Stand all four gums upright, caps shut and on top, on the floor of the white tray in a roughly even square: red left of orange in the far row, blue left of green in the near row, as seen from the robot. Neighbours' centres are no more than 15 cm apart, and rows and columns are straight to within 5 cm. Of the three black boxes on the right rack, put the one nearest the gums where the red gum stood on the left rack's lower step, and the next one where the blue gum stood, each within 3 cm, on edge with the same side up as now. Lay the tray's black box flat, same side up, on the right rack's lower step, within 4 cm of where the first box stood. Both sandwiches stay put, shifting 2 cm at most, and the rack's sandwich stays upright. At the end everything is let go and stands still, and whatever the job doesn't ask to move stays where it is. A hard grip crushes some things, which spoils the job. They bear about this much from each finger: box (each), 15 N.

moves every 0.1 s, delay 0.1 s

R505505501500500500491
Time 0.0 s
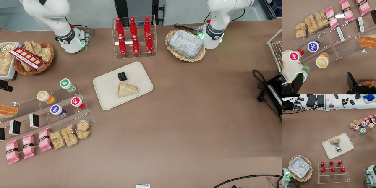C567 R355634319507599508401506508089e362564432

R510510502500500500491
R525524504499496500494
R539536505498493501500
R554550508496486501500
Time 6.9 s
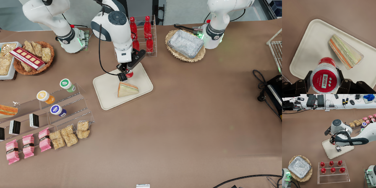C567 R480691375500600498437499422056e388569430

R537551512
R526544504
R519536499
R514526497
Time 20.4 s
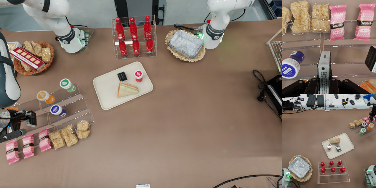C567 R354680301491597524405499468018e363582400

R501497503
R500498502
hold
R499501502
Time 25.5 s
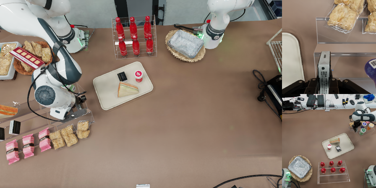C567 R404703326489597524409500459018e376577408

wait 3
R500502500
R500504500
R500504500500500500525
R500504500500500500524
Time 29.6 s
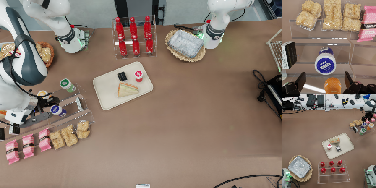C567 R377682314491598518409499458080e368572413

R500499503
R500499503
R500499503
R501499502
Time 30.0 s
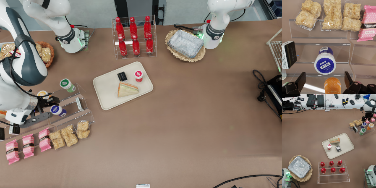C567 R377682314491598518409499458080e368572413

R501499502
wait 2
R502506499
R503513496
R503525497
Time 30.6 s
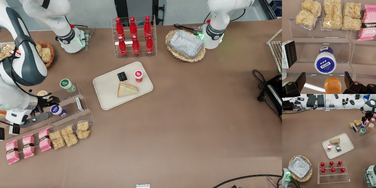C567 R377682315491598519409499458080e368573413

R503536496
R501537496
R500534498
R499526500
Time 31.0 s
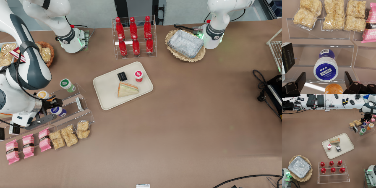C567 R377689314491597520409500458080e368574410

R499518500
R500512500
R500509500
R500507500
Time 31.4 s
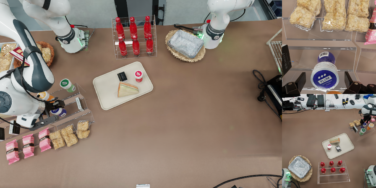C567 R377694315491597521409501458080e368576408

R500507500
R500506500498501500460
R500506499498501500460
R500506499498501500460
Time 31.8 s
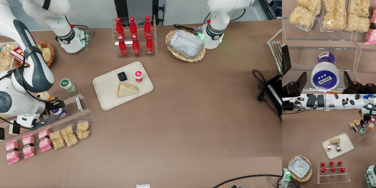C567 R377694315491597521409501458072e368576408

R500506499498501500460
R500505500498501500460
R500505500498501500460
R500505500498501500460
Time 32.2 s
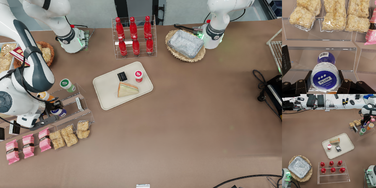C567 R377694315491597520409501458056e368576408

R500505500
R500505500
R500505500
R500505500
R501498498
R501491497
R508472498
R515453498
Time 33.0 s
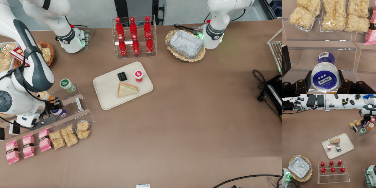C567 R377694314491598520409500458056e368575409

R533439512
R550431527500499500490
R565440545501498500490
R573451558501496500490
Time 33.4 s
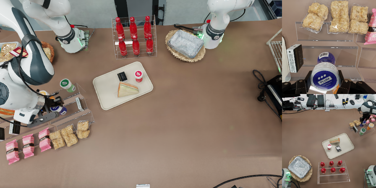C567 R386681316491598518410499457055e370572414

R573467567501495500490
R570478572502494500490
R567484573502493500490
R565485573502493500490
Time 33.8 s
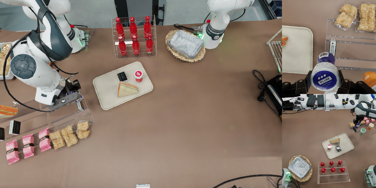C567 R411672332490598517413500451055e374567425

R565487572501492501490
R565487571501492501490
R565490570501492501490
R565493569501492501490
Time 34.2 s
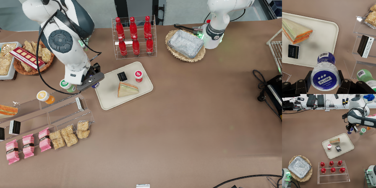C567 R434670351489598516418500442055e377565434

R564498567501492501490
R564503566501493501490
R565511563501493500490
R567518560501494500490
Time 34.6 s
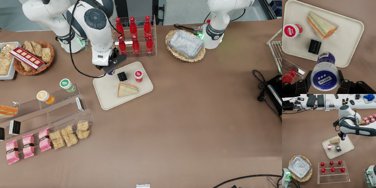C567 R455670371486598515424499435055e381565437

R567532555501495500490
R566542551501497500490
R558555541
R551565532
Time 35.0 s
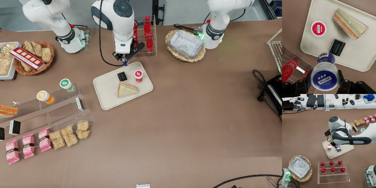C567 R474680390486598514428500430055e387567435

R538567519
R529565510
R520555502
R514545497
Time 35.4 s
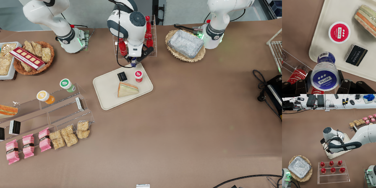C567 R484701399486598515429500430055e396574426

R510532494
R508524493
R508515493
R507511494
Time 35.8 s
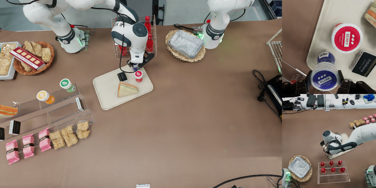C567 R485713399486598516428501430055e401579420

R507506494
R507504494
R506503494
R506503494
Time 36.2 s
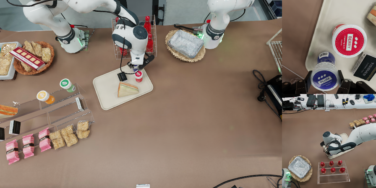C567 R486716399486598516428501430055e402580419

R506502494
R506500494
R506500494
R506500494
R506500494
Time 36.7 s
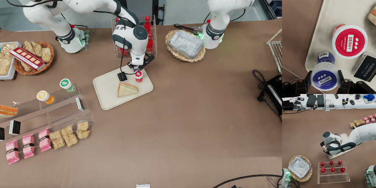C567 R486717399486598516428501430055e403581419

R505500496
R503500497
hold
hold
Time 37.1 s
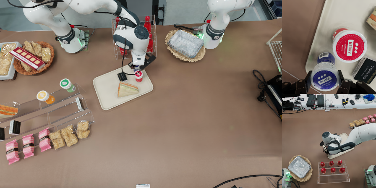C567 R487717398486598514428500430055e404582418

hold
R498500501
R498500501
R499502500
R500504500
R500504500501500500514
R500504500501500500509
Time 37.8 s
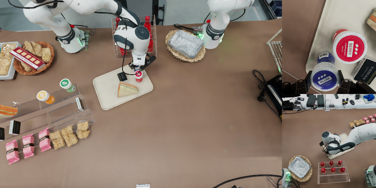C567 R488717397486598514428500430055e404582418

R500504500500500500509
R500503500
hold
R502498500
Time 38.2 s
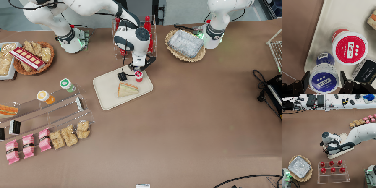C567 R487718397485598515428499430064e404583417

R502497500
R501498500
hold
hold
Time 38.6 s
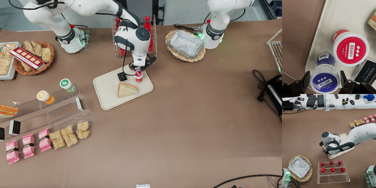C567 R488718397485598515428500430064e404583417

hold
R499492500
R499485500
R494469497
R488455496
R470453489500509500500
R454458483500517499500
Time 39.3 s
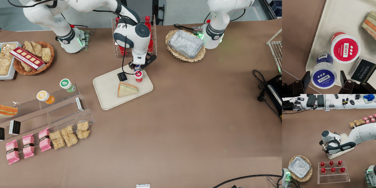C567 R488712395486598512427499431064e402580420

R436477476499527498513
R422495472498535497513
R430515477498529497510
R441527484499520498500
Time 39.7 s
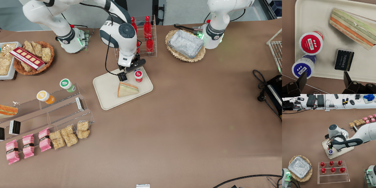C567 R474704385492599513413499452077e393572425

R463528497500511499500
R481525505501506499500
R494515508501503498500
R499509506
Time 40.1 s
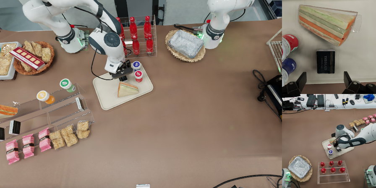C567 R462712381494599512407498463078e389571425

R500505505
R499504504
R499504505
R499504505
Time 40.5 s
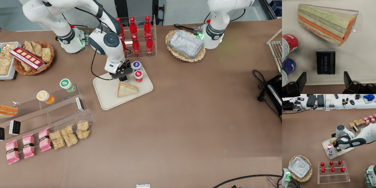C567 R462713382494599512407499463078e389571425

R499503505
R500502504
R500501502
hold
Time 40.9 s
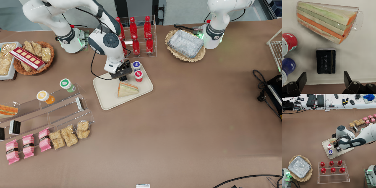C567 R462714383495599512407500464078e389571425

hold
hold
hold
R501508499
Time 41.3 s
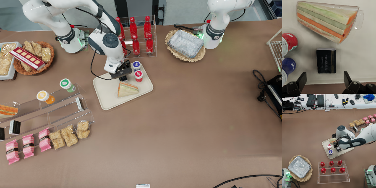C567 R462714383495599513407500464078e389571425

R501516497
R501528498
R500537498
R498537498
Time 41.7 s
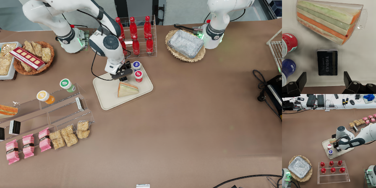C567 R462717383497599514406502465078e390572423

R497533497
R497524496498500502500
R498516496497500503500
R498509495497500503500
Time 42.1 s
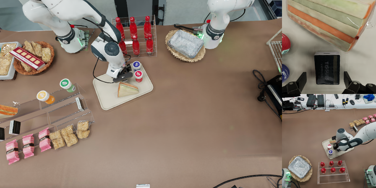C567 R462727384497599516407503464078e393576417

R499506495497500503500
R500503494497500502500
R499503493497500502500
R499502493497499502500
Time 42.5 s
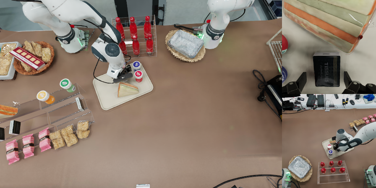C567 R462728385497599516407503465078e394577416

R499502494497499502500
R499502494497499502472
R499502494497499503472
R499502495498500502476
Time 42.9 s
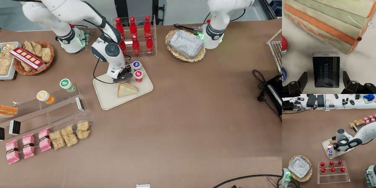C567 R462728384497599515407502464069e394577416

R501501497499500502486
R502501498
R501500499
hold
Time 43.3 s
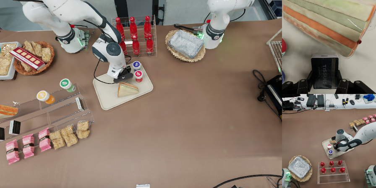C567 R462729383495599513407500464050e395577416

hold
hold
R498499501
hold
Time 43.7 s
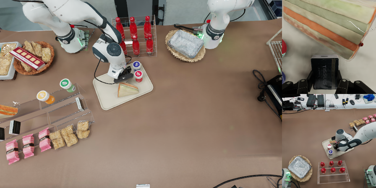C567 R462729383495599513407500464050e395578416

hold
R499493500
R500486500
R497467497
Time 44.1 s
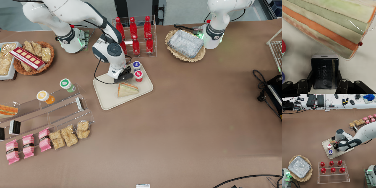C567 R462729383494599513407499464050e394577417

R493448496
R484427490
R475413486
R465408481
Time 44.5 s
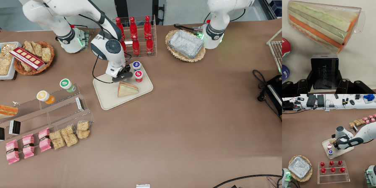C567 R460717380493599513407498465050e391573422

R459409479
R456413478500499497500
R456418478500499497500
R461428480501499497500
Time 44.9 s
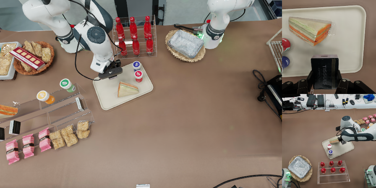C567 R449690371492599512406497465050e380565436

R467438483501499496500
R478455490502499496500
R487470495502499496500
R495484500502498496500
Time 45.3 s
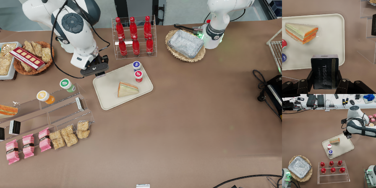C567 R438672364492599511406496466050e374562445

R500494503502498497500
R502498504502498497500
R503499504502498497500
R503499504502498496500
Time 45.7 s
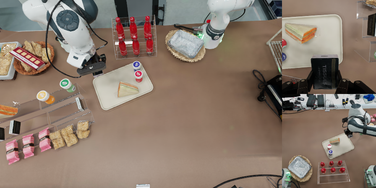C567 R436669363492599511406496466050e374562446

R503499504502498496500
R502499503502499497500
R501499502
R500499502
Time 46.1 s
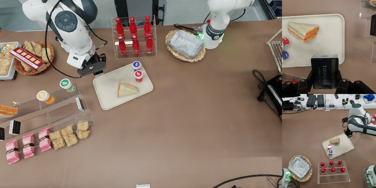C567 R437669364494599513406499465050e374562446

R500499502
R500499502
hold
hold
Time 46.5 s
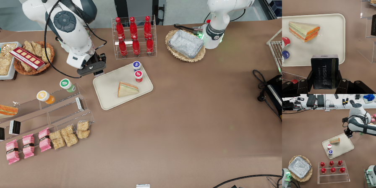C567 R437669364495599513407500464050e373562447

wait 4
R494499496
R489498492
R474492479
R461487468
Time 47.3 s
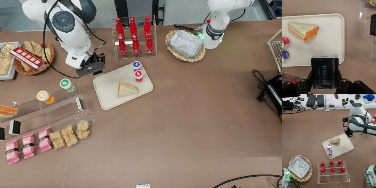C567 R436669363495599513406500465050e373562447

R445482455
R435478444
R429477438
R428478436
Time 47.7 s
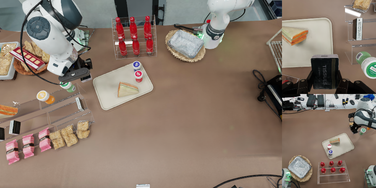C567 R420664352497599514406502466050e371562446

R428483434499499502500
R429487433
R428493432501500503500
R427497431501500503500
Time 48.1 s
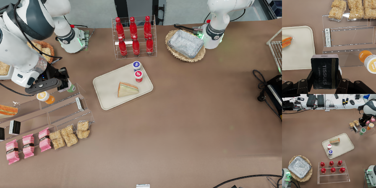C567 R397657336498599512406502467050e369562441

R427503430502499504500
R426508430502499504500
R425518431502499504500
R425526432502499504500
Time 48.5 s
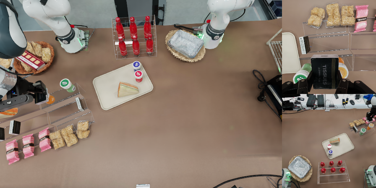C567 R375657320499599512405502468050e366565429

R428541438502499504500
R431553443501499504500
R442569453501498504500
R452579461500498504500
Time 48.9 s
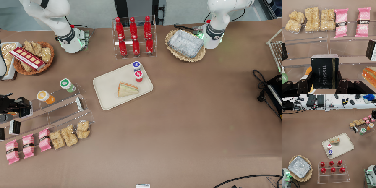C567 R354667306499599513405503469050e362572414

R466580472500498504500
R477577481499498504500
R486564487499498504500
R490554493498497504500
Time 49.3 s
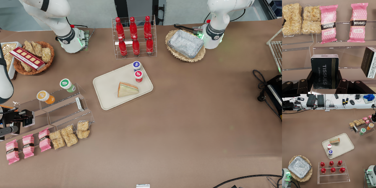C567 R344689301499599515405504469050e359579403

R492541495498497504500
R492532497498498504500
R493523497498498504500
R493518496498498504500
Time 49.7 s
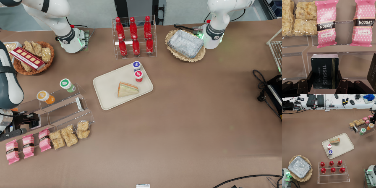C567 R344701301499599515405504469050e358583399

R493515496498498504500
R493515495498498504500
R493513495498498504500
R493512495499498504500
